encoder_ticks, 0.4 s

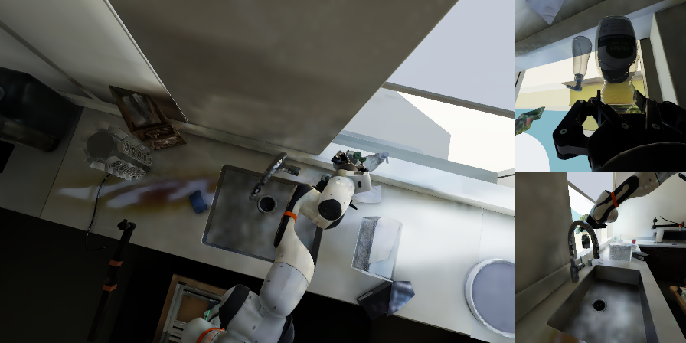R joints -26 29 4 -92 -7 173 3, 798 -322 326, 73 -28 -62, 36 93 0, 66. Camera 449 -28 1356, 19 5 -98, 27 -96 0
1752,2376,2091,1001,1970,4012,2083,66

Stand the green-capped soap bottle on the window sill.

1763,2544,2102,1203,1968,3986,2066,26
